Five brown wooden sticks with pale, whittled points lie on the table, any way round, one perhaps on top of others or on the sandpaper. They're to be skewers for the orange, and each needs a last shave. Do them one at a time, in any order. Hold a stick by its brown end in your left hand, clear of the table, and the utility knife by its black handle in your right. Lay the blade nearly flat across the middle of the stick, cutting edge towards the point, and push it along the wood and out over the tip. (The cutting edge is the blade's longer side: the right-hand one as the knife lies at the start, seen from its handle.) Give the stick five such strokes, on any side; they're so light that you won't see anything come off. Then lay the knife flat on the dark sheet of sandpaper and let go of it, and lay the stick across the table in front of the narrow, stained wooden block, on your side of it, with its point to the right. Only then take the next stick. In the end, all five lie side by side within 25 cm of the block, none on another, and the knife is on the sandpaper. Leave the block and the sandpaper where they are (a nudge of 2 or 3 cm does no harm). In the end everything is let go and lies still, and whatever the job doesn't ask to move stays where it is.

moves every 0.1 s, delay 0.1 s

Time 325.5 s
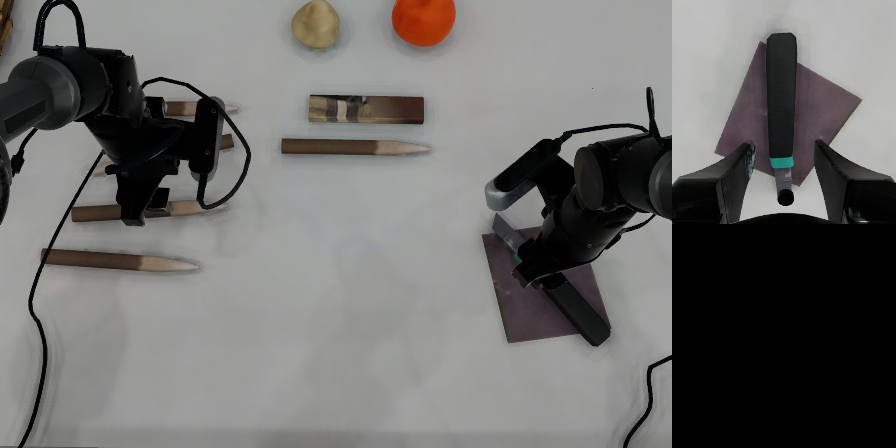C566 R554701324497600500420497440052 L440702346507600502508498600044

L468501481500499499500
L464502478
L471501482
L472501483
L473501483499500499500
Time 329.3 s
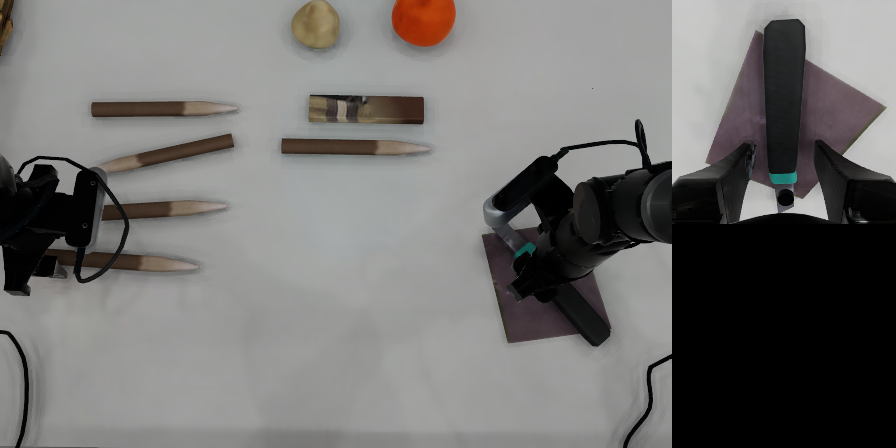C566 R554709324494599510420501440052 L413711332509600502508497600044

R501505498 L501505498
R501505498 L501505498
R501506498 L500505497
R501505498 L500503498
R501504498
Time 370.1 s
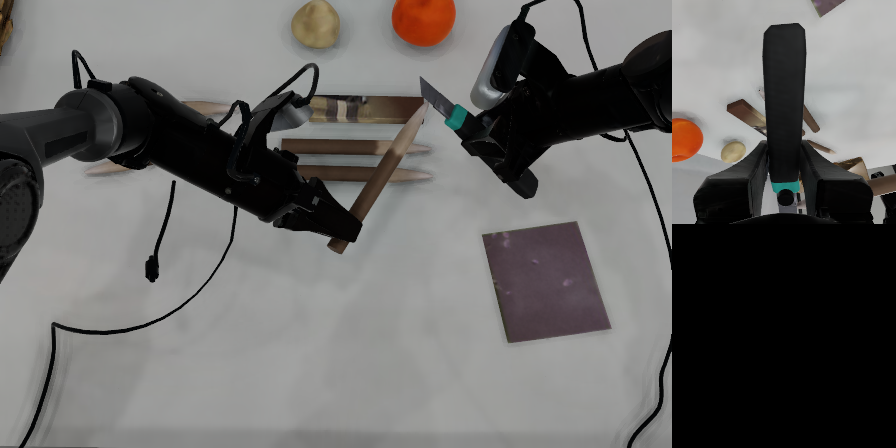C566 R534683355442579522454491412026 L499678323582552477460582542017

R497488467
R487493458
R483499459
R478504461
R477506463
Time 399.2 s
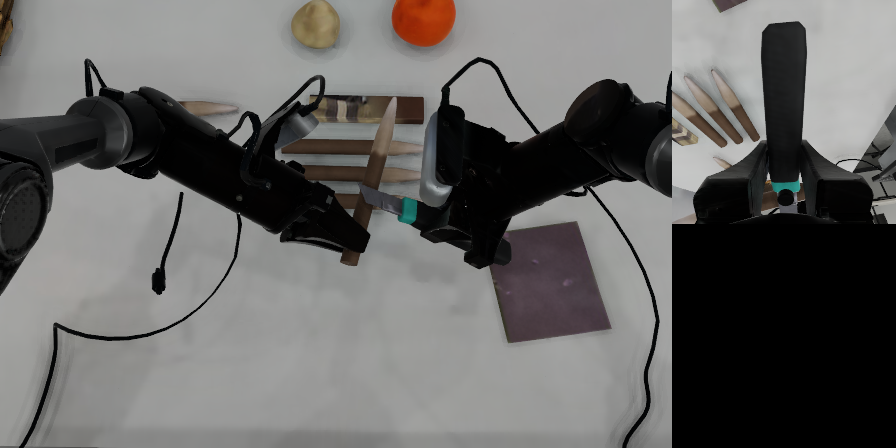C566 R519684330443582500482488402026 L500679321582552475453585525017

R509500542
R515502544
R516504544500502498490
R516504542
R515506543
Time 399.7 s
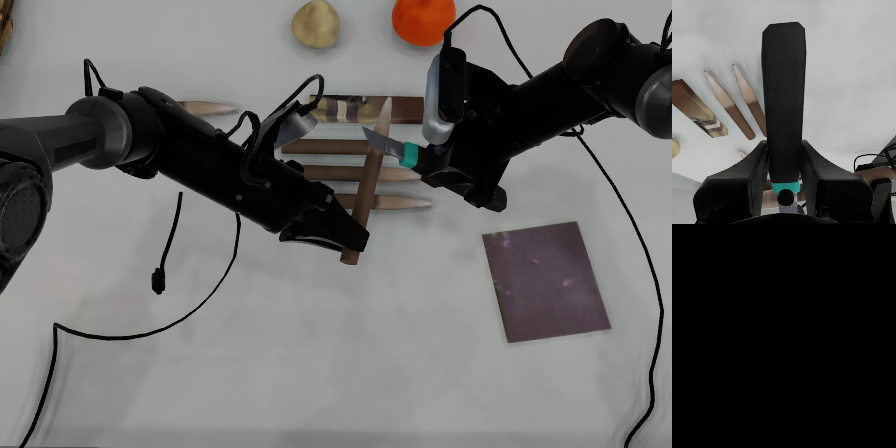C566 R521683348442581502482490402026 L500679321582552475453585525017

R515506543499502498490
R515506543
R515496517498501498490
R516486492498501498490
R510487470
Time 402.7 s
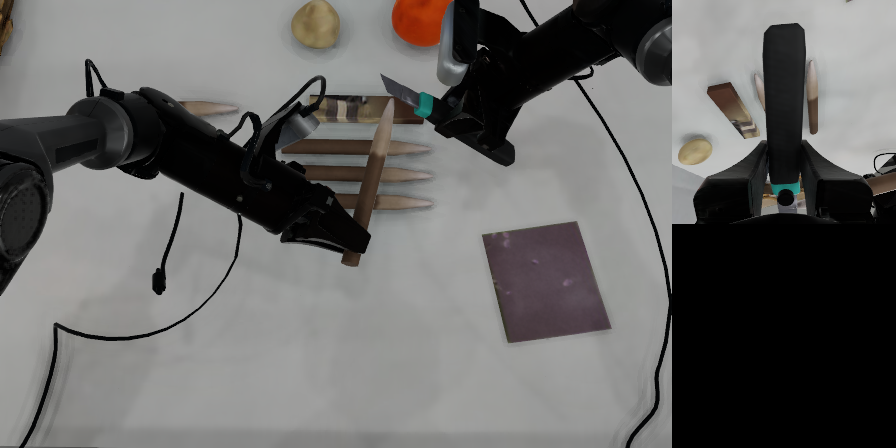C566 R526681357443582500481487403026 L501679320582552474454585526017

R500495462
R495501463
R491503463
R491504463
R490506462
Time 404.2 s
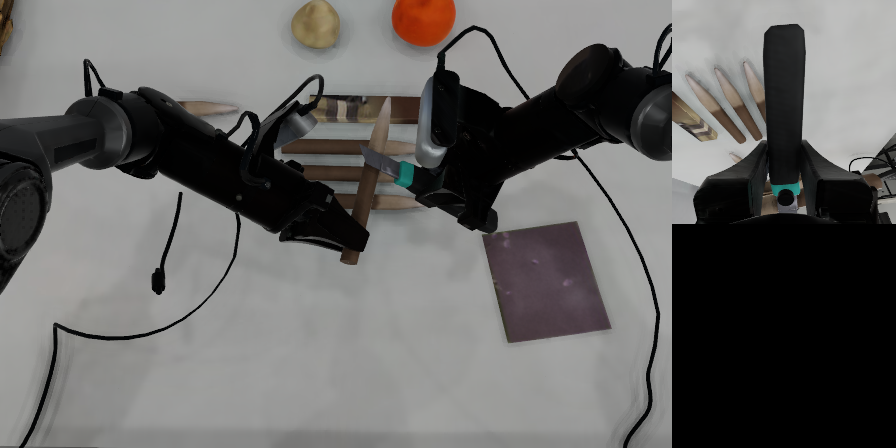C566 R520684343442582502482490402026 L500679321582552475453585525017

R514504534
R513505537
R512505530
R513505531
R513505534
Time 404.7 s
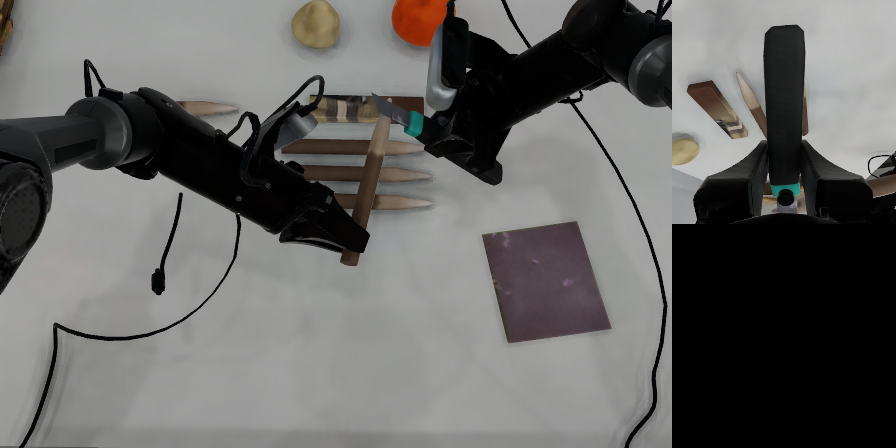C566 R523685357442582502482489402026 L500679321582552475454585525017

R515494515
R517484492
R511485470
R504489461
R500495461 L499500502
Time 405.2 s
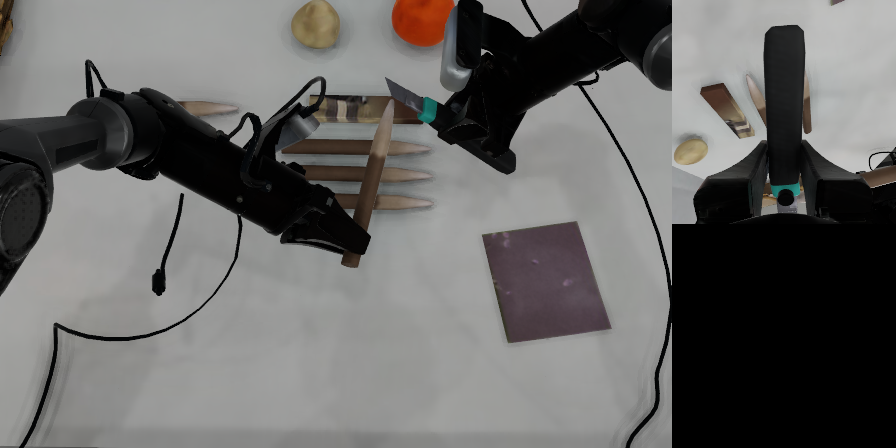C566 R526681353443582499481486403026 L501679320582552474454585526017

R495500462
R492502462
R491504463
R490506463
R489508463
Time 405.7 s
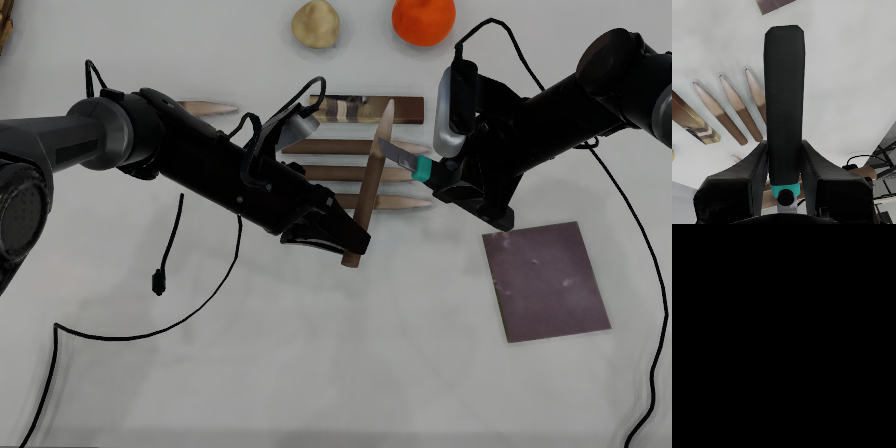C566 R522682336444583499481487403026 L501679320582552474454585525017

R489508464
R492511485
R495513505
R503508526
R509504539
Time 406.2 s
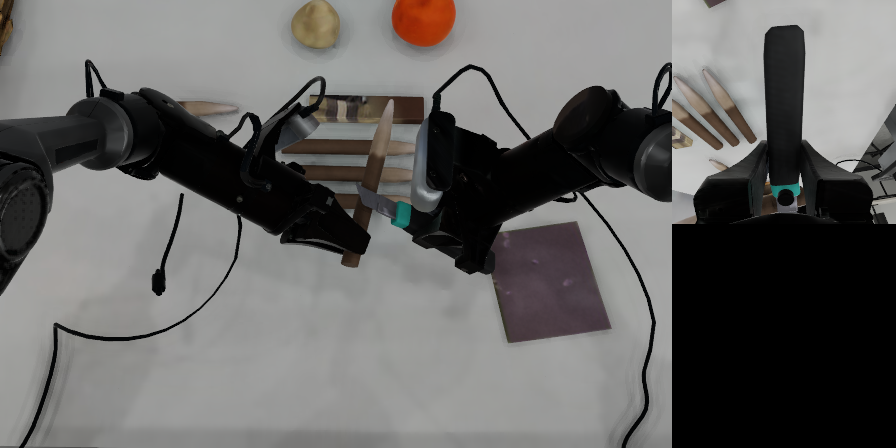C566 R518686330443582500482488402026 L500679320582552475454585525017

R511500536
R514501536
R514502536
R513502531
R513503534
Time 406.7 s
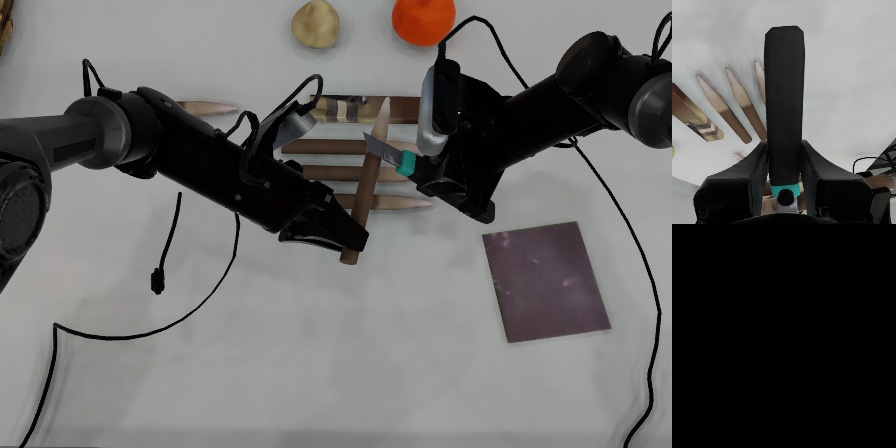C566 R520685346442582502482490402026 L500679321582552475453585524017

R513505537 L501500498
R511504530 L501500498
R513505531
R513505534
R515493515
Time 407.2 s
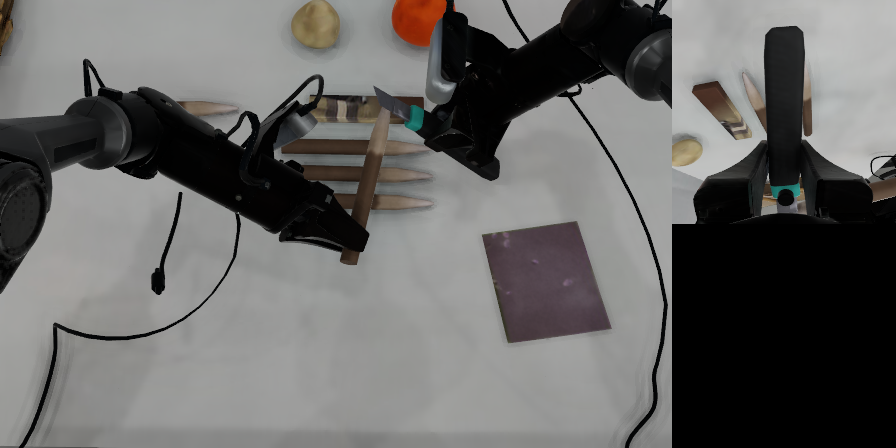C566 R523685360442582501483489402026 L500679321582552475453585525017

R518483492
R512485470
R505489461
R500495461
R495500462
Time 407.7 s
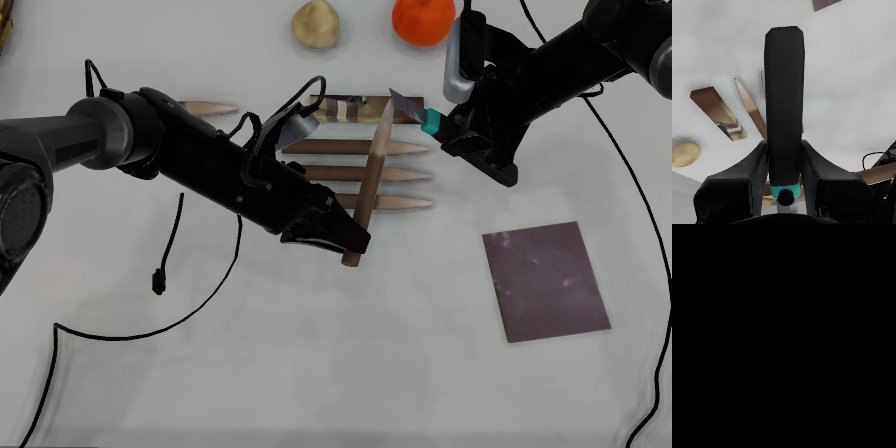C566 R526681349444583499481486403026 L501679320582552474454585526017

R491502463
R490504463
R490506463
R490508463
R490508465
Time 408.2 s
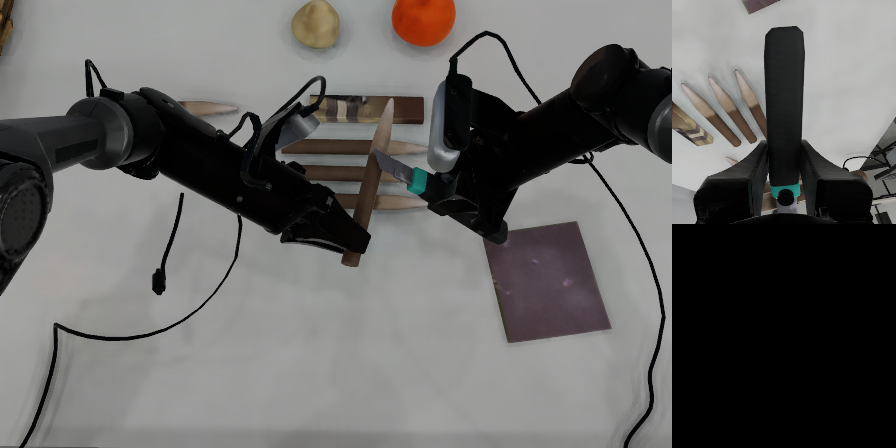C566 R521683333444583500481487403026 L501679320582552474454585526017

R492511485
R495513505
R502508526
R508505539
R510501536
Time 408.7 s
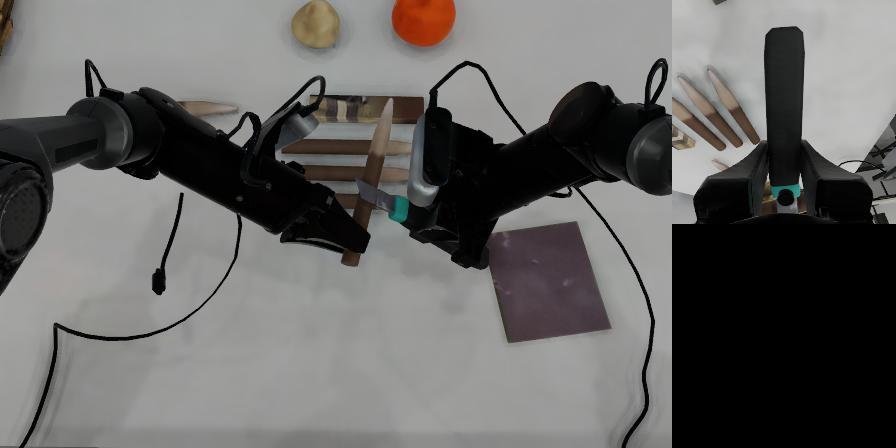C566 R518686334443582501482489402026 L500679321582552475453585525017

R514501536
R514502536
R513502531
R513504531
R512505530
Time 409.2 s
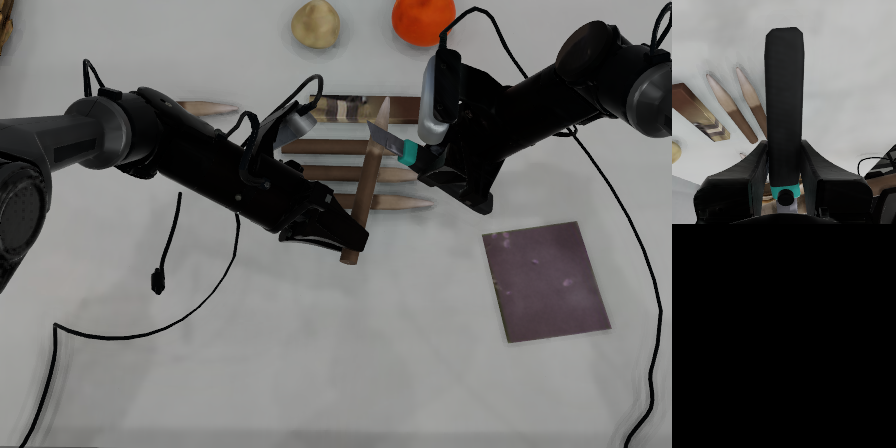C566 R521685348442582502482490402026 L500679321582552475453585525017

R511505528
R510505521
R510504517
R509504515
R509504514
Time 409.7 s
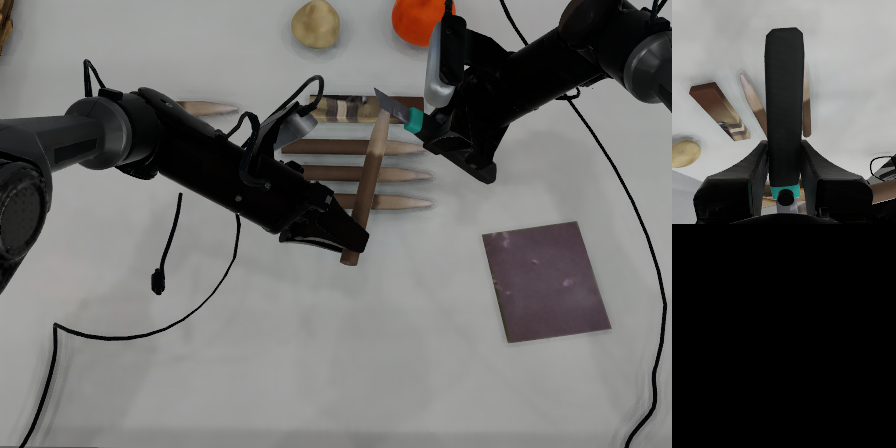C566 R522686357442582501482489402026 L500679321582552475453585525017

R509504512
R509504511
R508504511
R508504511
R508504510
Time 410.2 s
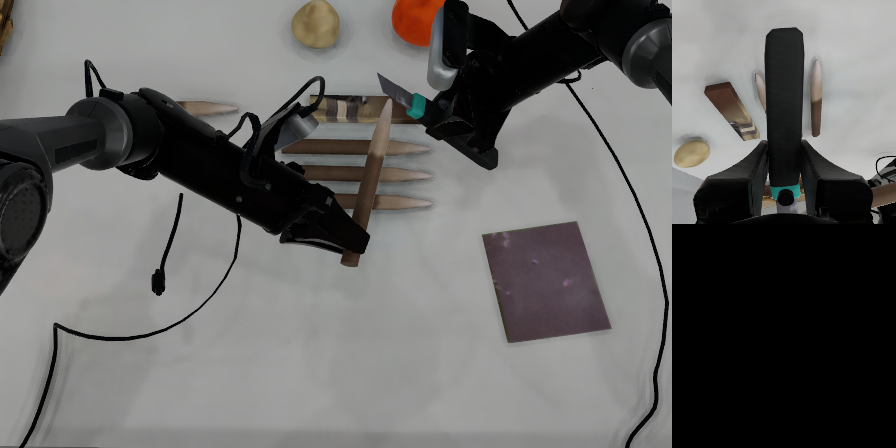C566 R523686361443582501482489402026 L501679320582552474454585526017

R508503507 L499500502
R508502504 L499500502
R507502503 L499500502
R507502503 L500500502
R507502503 L500500502
R507502502
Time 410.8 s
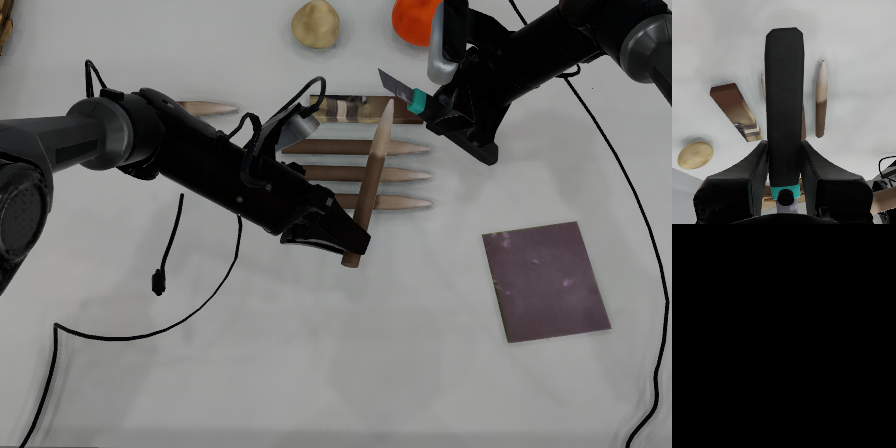C566 R523687363443582501482488402026 L501679320582552474454585525017

R506501502
R504501501
R502501501
hold
hold
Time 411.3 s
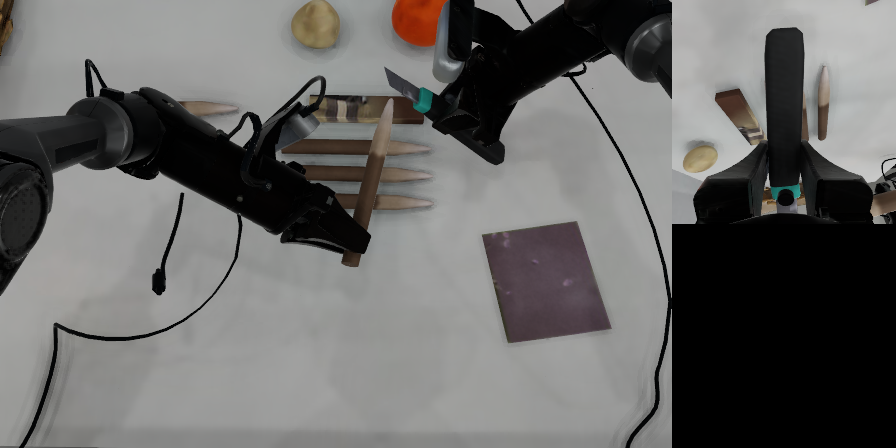C566 R525687363444583501481488403026 L501679320582552474454585525017

hold
R504502495499502498490 L498503502503501503490
R508505489497504495490 L497505504506503504490
R516510480494508491490 L494509506511506508490
R521511474493511488490 L493511507515508510490
R524512471492514486490 L492513507518510512490
R524512469492515485490 L492514507519512512490
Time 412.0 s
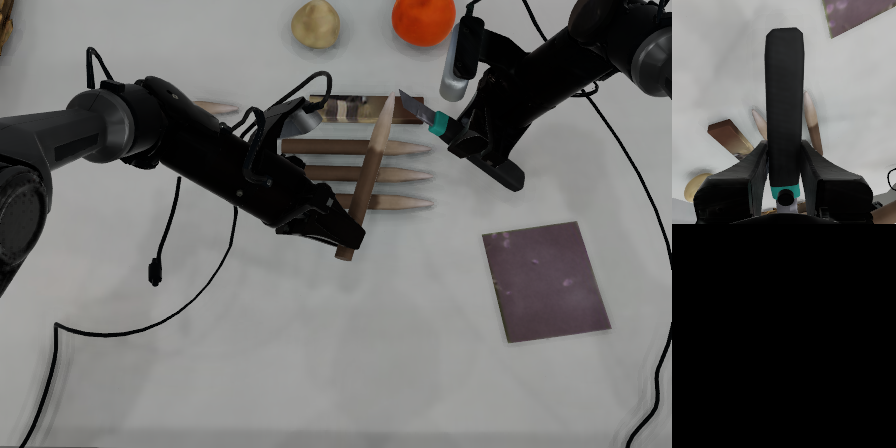C566 R532691355454589498468482407026 L498682323575562477449576539017

R524513468493515484490 L492514508518513513490
R523514467494515484490 L491514508518514513490
R523514468495515484490 L491514509517514513490
R524514469495515484490 L491514509517514513490
R524515469496515484490 L491513510516515514490
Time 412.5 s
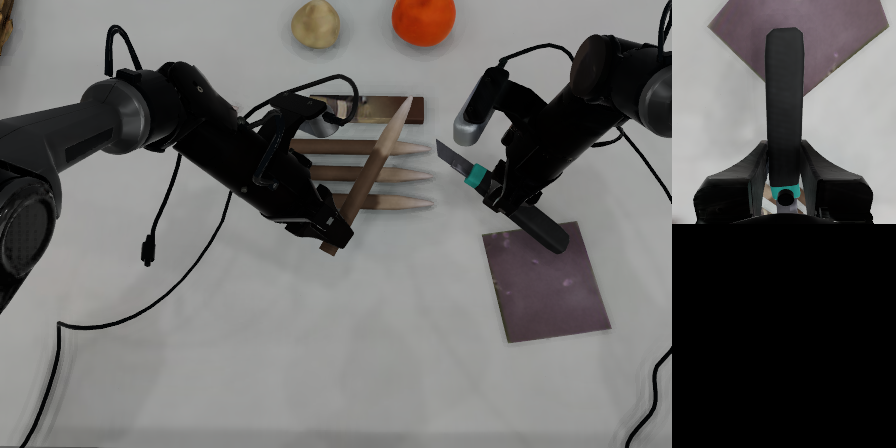C566 R542697340474596494444480419026 L495687327560578481448556564017

R524516468496515484490 L491514510516515514490
R515511479499510489490 L494510507511511510490
R515511480499509490490 L493512506510510510490
R517513478500510489490 L493513507510512511490
R517515478500511489490 L492516509512514513490
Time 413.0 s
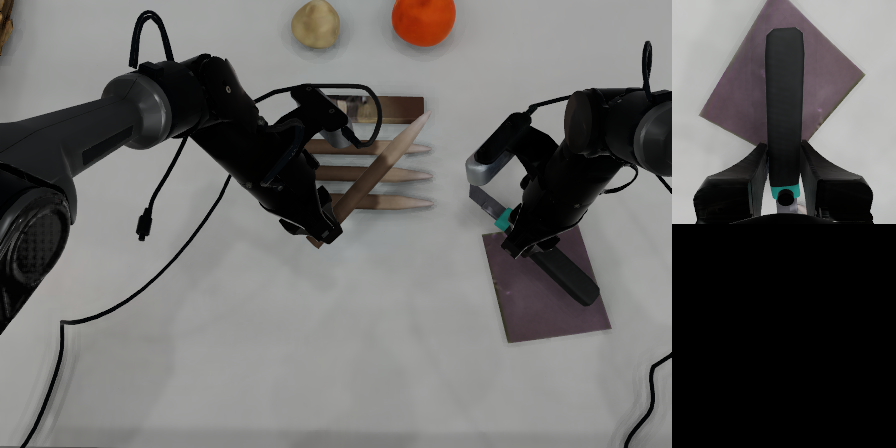C566 R550702329491599492428487432026 L491690330545588486455536582017

R515515480500509489490 L491517510512515515490
R509514487501506493490 L490519510511516515490
R505513491501503495490 L490519510510516515490
R502515494 L491519510510517516490
R501517496 L491519510509517516490
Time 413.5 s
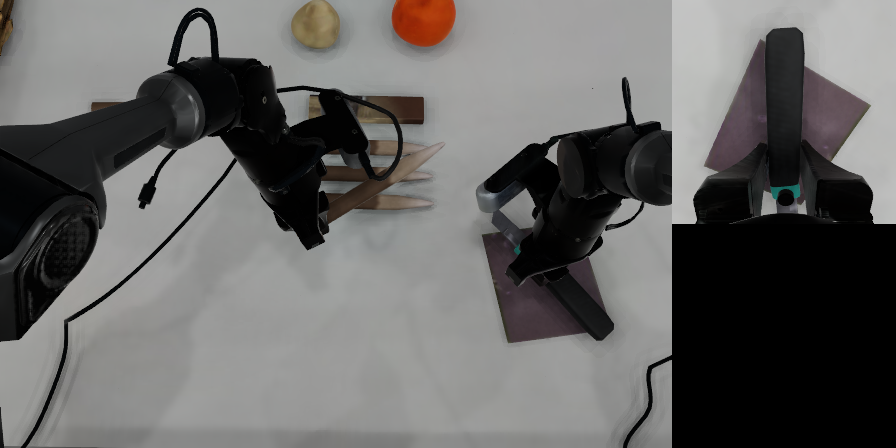C566 R554707324500600492420495440026 L487695334525597491471516594017

R500513496 L491520510508517516490
R499508496 L490520509507517516490
R499505496500499499528 L490521509507517516490
R499504495500498499528 L489522508506517517490
R499504495500498499522 L490524507504516516490
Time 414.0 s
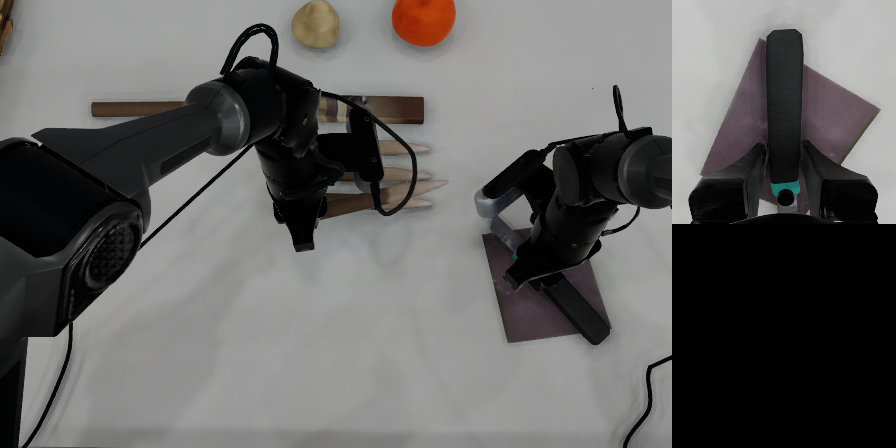C566 R554709324501600492420496440049 L484702339504600500493500600017

R499504495 L490526506503515515490
R500497496 L493528503501511511490
R500491498 L495527501501507507490
R500488499 L498524499500504504490
R500485500 L500517500
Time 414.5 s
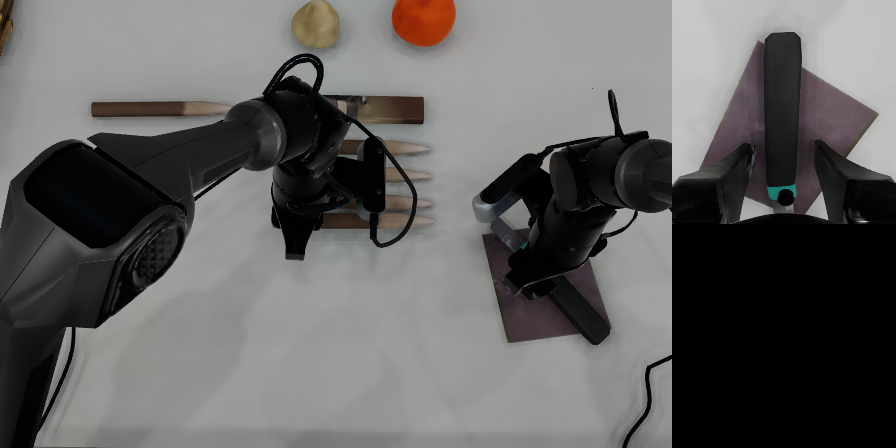C566 R554709323501600492421496439052 L481710340491600502505499600017

R500484499 L501510500
R500485500 L501506501
R499486500 L501505501
R499486501 L501505501
R499485502 L501505501
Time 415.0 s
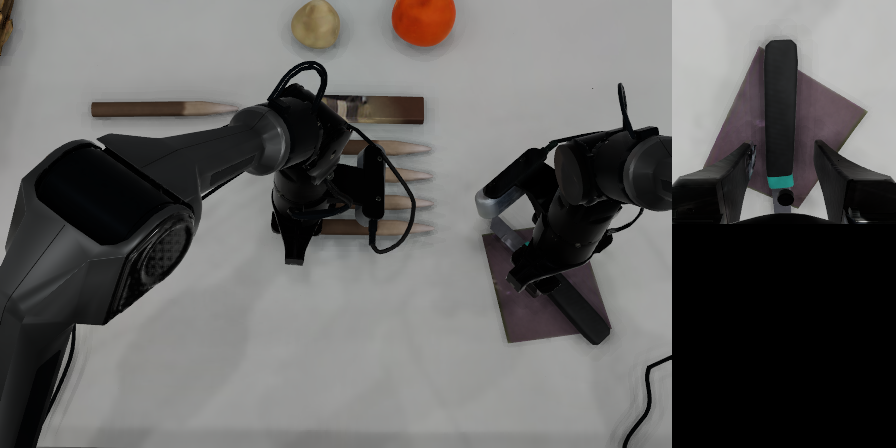C566 R554705323501600492421496439052 L481712340490600502506499600017

R499486502 L501504500
R499489503 L500503500
R499492504
R499493504
R499493504
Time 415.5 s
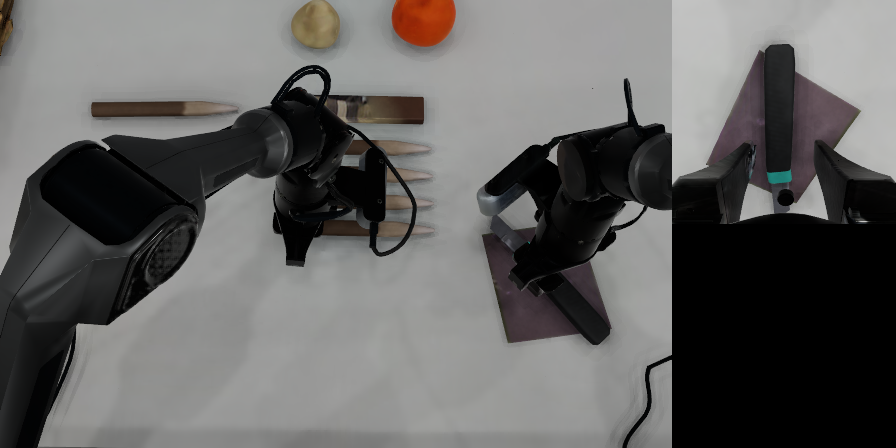C566 R554703322502600491421496439052 L481713340490599502507498600017

R499495503
R499497502
hold
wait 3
L500500500500500500514
L500500500500500500512
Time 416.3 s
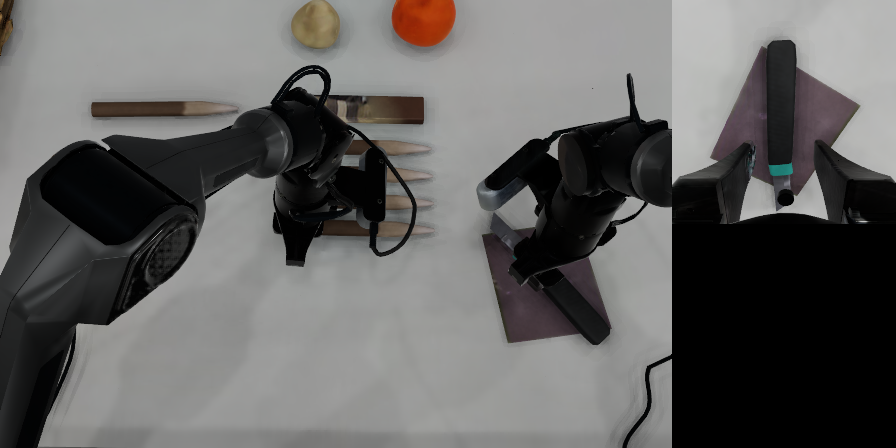C566 R554702323501600492421496439052 L481713340490599502507498600019

L500500500500500500510
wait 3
L500488500
L499476500
L485465510501499498500
L470458520501499497500
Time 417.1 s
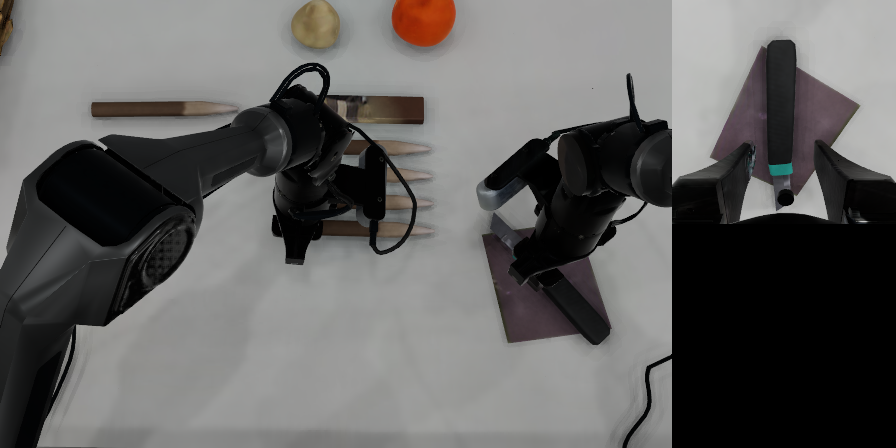C566 R554702323501600492421496439052 L481709341490599503507497600028

L461467525501499496516
L457480525500499496516
L460488522500499496508
L473492515499500497500
L475493516500500496500
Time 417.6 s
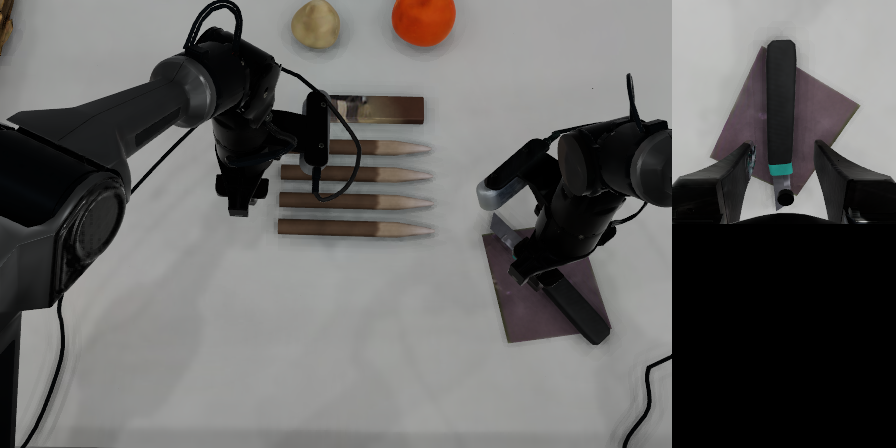C566 R554702323501600492421496439052 L465702352495600504504496600044

L473493519501500495500
L467494522501499495500
L473494519501499496500
L473496519501499496500
L472499519501500496500
